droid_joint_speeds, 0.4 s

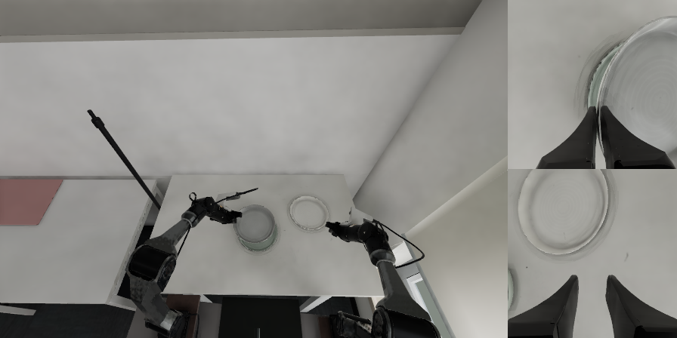R joints -12 79 -48 23 43 -7, 303 -304 135, 43 16 -89, -29 -91 -31, 23. L joints -17 104 -70 -29 46 1, 365 112 91, 19 -38 -90, -7 -92 38, 2. Camera -41 -6 921, 65 3 -76, 3 -100 -2

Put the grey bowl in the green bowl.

[-0.01, 0.00, 0.00, 0.01, 0.01, -0.01, 0.75, -0.06, -0.02, 0.05, 0.00, -0.02, -0.01, 1.00]
